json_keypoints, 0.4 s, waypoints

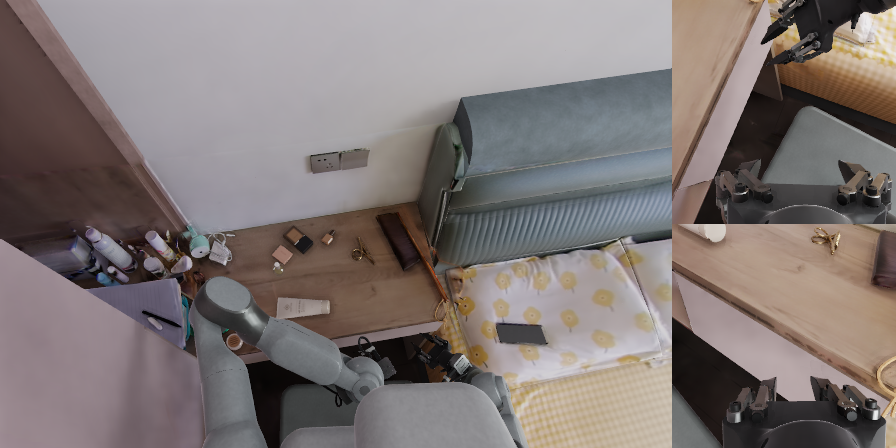R 351 -203 -19, 59 43 -68, 68 -72 13, 40. L 218 -64 80, 13 -24 -96, -88 -48 0, 89. Camera 63 53 1361, 46 -1 -89, -3 -100 -1
{"right": {"points": [280.5, -254.5, 63.5, 330.5, -180.9, -22.5, 371.6, -224.6, -14.7]}, "left": {"points": [202.7, -34.7, 194.9, 170.3, -89.8, 79.7, 266.0, -37.8, 79.4]}}

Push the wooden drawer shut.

{"right": {"points": [253.1, -258.7, 119.9, 286.5, -167.3, 31.0, 360.7, -246.5, 44.6]}, "left": {"points": [202.8, -34.7, 195.0, 170.1, -89.9, 79.8, 266.3, -37.8, 79.4]}}
